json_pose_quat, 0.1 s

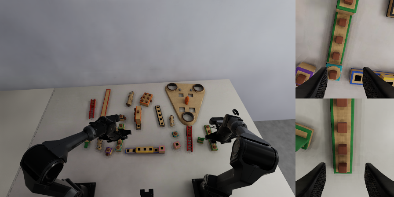R 227 -407 59, 1 0 -100, 2 -100 0, 50. L 254 133 98, 17 -8 -98, 11 -99 10, 46. Camera -96 -35 887, 62 0 -79, -3 -100 -3
{"right": {"position": [0.227, -0.407, 0.059], "rotation": [0.002, -1.000, -0.009, -0.006], "gripper": 0.050}, "left": {"position": [0.254, 0.133, 0.098], "rotation": [0.044, 0.994, 0.057, 0.084], "gripper": 0.046}}

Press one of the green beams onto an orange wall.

{"right": {"position": [0.227, -0.406, 0.063], "rotation": [0.006, -1.000, -0.013, -0.006]}, "left": {"position": [0.257, 0.143, 0.089], "rotation": [0.009, 0.992, -0.016, 0.125], "gripper": 0.045}}
